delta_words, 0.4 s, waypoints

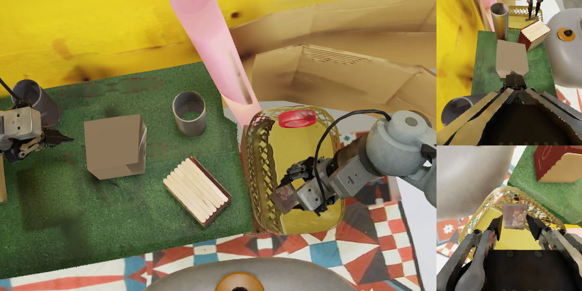R 136 1092 135, -48 86 -17, -60 -19 78, 48. L -262 961 219, 64 77 7, 12 0 -99, 0. Camera 1111, 0 98 21, 100 0 0

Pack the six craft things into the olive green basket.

R left 16 up 27 away 4 tipnear 13 cw 17 tipleft 16 close 12 L right 0 tipaway 0
